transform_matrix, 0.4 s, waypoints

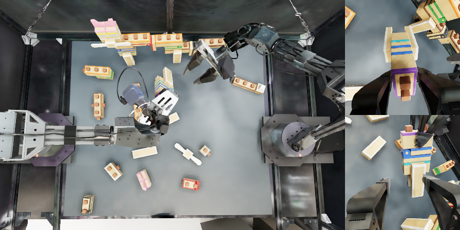R 211 -76 156, -49 72 -49, 47 69 55, 48. L 147 15 151, 66 -9 -75, 54 -63 56, 31. Camera 0 0 850, 11 -2 -99, 0 -100 2
right matrix: -0.736 0.470 -0.487 0.211 -0.040 0.688 0.725 -0.076 0.675 0.553 -0.488 0.156; gripper: 0.048
left matrix: 0.522 0.542 0.658 0.147 0.772 -0.628 -0.094 0.015 0.363 0.557 -0.747 0.151; gripper: 0.031

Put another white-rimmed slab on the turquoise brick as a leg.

right matrix: -0.733 0.476 -0.486 0.202 -0.032 0.689 0.724 -0.099 0.680 0.546 -0.489 0.162; gripper: 0.049
left matrix: 0.497 0.628 0.599 0.156 0.812 -0.581 -0.064 0.009 0.307 0.518 -0.798 0.149; gripper: 0.000
